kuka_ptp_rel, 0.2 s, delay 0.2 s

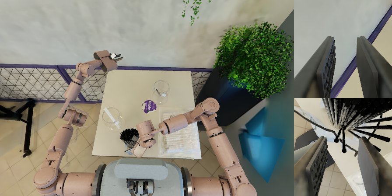R joints 8 111 9 -94 82 91 55, 237 39 228, 22 19 -96, 85 -51 9, 30. L joints -156 -85 124 -52 -54 48 44, 826 209 352, 70 -56 -45, -72 -59 -37, 18. Camera -4 -17 1239, 49 2 -87, 3 -100 0

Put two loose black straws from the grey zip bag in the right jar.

R: PTP_REL {A1 -0.93, A2 0.24, A3 -1.15, A4 0.19, A5 -0.94, A6 -0.76, A7 0.07}
R: GRIP(28.5)
L: GRIP(18.3)
